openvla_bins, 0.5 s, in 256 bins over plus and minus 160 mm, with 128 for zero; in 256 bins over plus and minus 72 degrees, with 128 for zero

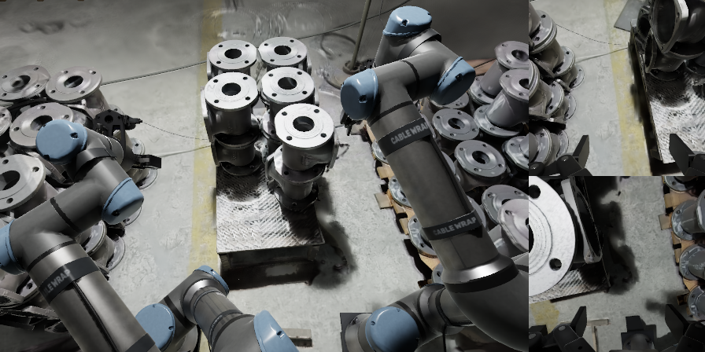R 271 -112 808, 1 56 83, 99 8 -7, 88. L -334 -28 803, 1 10 100, 100 2 -2, 88. Camera 1069, -1 -56 -83

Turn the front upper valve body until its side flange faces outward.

128 128 128 128 128 128 255 128 128 128 128 128 128 255
